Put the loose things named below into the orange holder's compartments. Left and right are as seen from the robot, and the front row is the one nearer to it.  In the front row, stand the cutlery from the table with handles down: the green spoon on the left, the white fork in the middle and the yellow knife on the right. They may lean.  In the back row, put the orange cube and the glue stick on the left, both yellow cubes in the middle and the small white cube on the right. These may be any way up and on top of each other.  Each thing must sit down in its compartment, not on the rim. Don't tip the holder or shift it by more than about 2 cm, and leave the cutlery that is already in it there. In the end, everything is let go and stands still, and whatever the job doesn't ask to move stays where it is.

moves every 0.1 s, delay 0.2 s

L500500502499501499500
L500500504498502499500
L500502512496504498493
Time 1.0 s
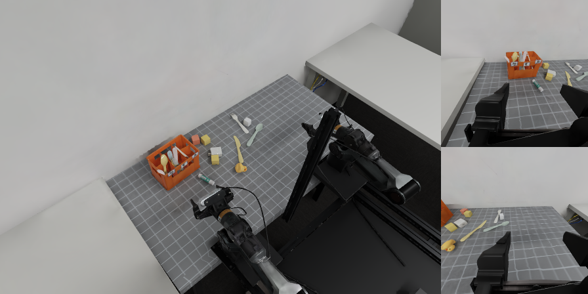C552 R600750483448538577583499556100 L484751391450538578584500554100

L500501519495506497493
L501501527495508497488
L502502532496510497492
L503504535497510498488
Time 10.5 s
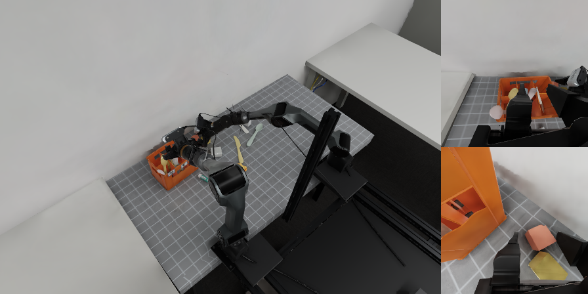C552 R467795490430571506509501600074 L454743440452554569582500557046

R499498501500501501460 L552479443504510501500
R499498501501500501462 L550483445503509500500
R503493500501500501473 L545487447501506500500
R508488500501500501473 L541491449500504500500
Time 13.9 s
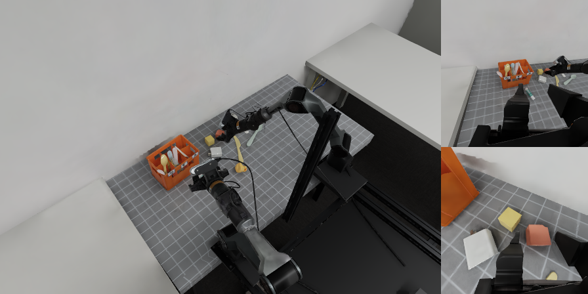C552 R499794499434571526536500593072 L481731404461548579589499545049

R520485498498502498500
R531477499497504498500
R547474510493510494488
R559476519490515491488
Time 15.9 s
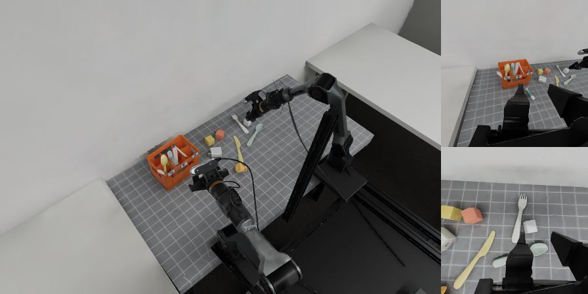C552 R538781517467587537575500567052 L481731404461548579589499545049

hold
hold
R500500500500499500500
R500502500500497500500
R500503501500494500500
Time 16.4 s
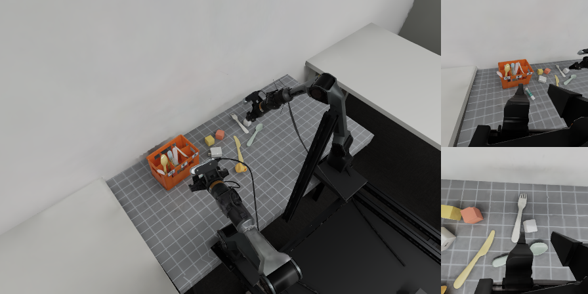C552 R538781517467587537574500567052 L481731404461548579589499545049

R500505502500492500500
R496510504500491501500
R493514506500491501500
R489519509500493501500
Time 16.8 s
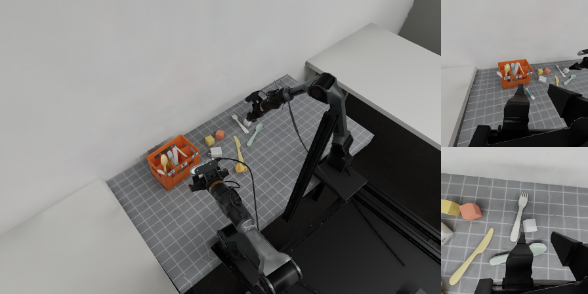C552 R539783517466588534570500572052 L481731404461548579589499545049

R487522511501495502500
R487520511501498502500
R488518510
R491511507
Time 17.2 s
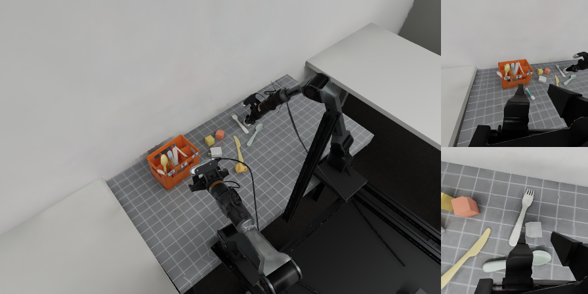C552 R536791520464588530565500576052 L481731404461548579589499545049

R494505505
R496501503
R496499503
R496498503502500502460
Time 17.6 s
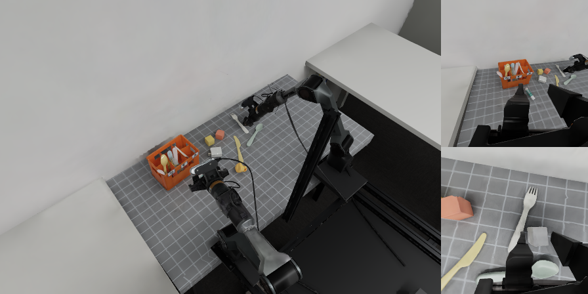C552 R535795521464588530565500576052 L481731404461548579589499545049

R497498502502500502460
R497498502501499502464
R497498501501499502474
R500493498501499501474
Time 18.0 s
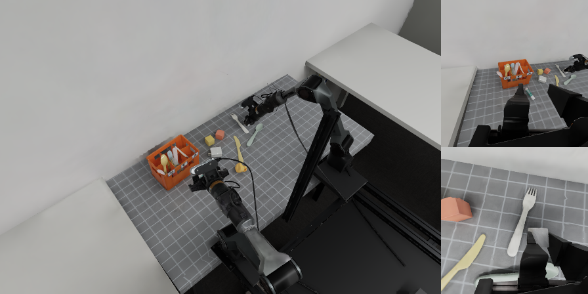C552 R534795522464588531565500576028 L481731404461548579589499545049

R504487496500501501474
R500476488500500501490
R494467479500499502490
R473466468500497503490
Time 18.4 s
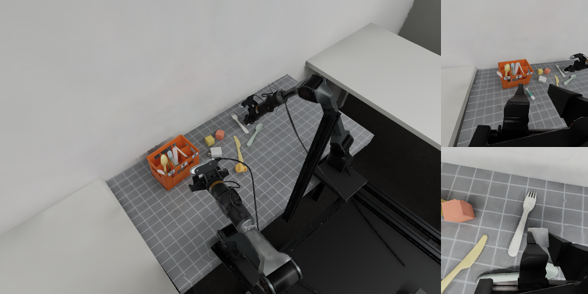C552 R534792521462587532565500576028 L481731404461548579589499545049

R455468459500496504490
R442470454501496503490
R436468455503496503490
R435467456505497503490
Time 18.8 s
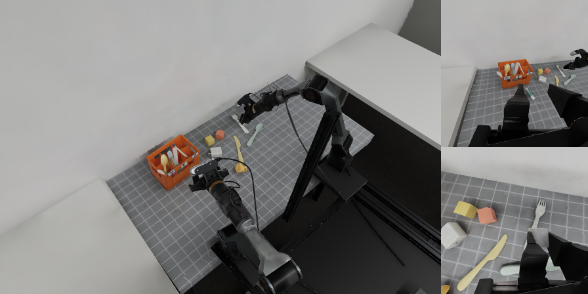C552 R522782510457585531562503579028 L481731404461548579589499545049

R437470457507498503490
R439472458508498503490
R439471458509499504490
R438470459509498506490
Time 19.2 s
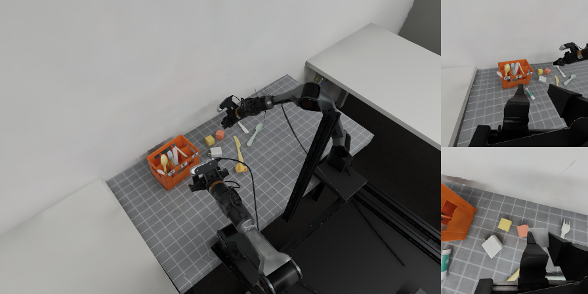C552 R499771496451580535558500581028 L481731404461548579589499545049

R438469458509498508490
R439470457509497510490
R439470456509496512490
R442471456508494515490
